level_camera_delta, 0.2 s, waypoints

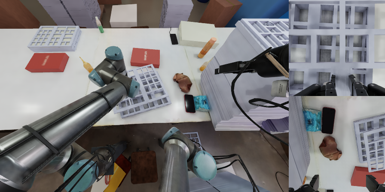R 346 276 228, 0 88 48, -100 2 -4, 87. L -131 598 317, 0 100 -5, -94 -2 -34, 28. Camera 1436, 3 92 38, 100 -3 0

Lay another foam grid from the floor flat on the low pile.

R500500500500500500501 L546533481499505500472
